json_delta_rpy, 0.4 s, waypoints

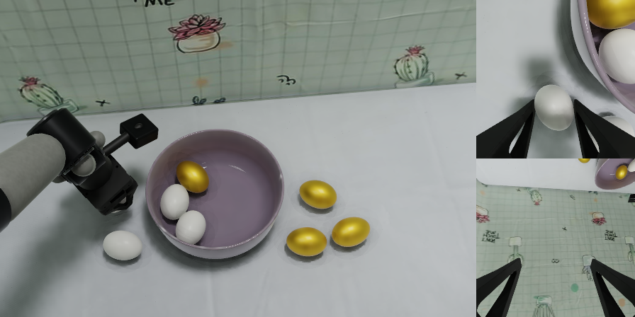R 279 -248 400, 80 3 -60, -1 100 3, 89. L 507 181 31, 11 -20 -97, -86 -52 1, 49. Camera 23 81 848, 53 -10 -84, -19 -98 0

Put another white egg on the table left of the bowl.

{"left": {"position": {"x": 0.7, "y": 0.6, "z": 5.3}, "rotation": {"roll": -0.4, "pitch": -0.3, "yaw": -0.1}, "grip": 0.68}}
